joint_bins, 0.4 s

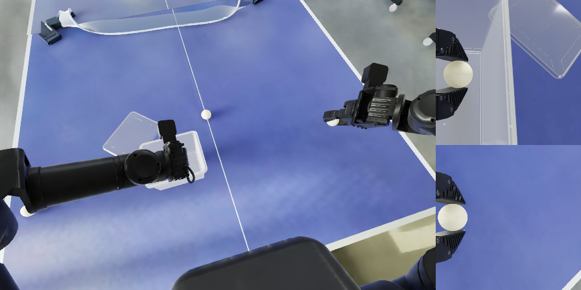R joints -64 -97 75 -111 -137 27 -49, 422 -501 100, 38 -15 -91, -50 -86 -7, 39. L joints -98 33 -120 -112 149 3 77, 444 113 29, 30 26 -92, 1 -96 -27, 39. Camera 148 12 747, 41 -12 -91, -27 -96 0

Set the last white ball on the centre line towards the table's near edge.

131 125 132 144 141 127 142 83 101 130 129 104 151 121 134 82
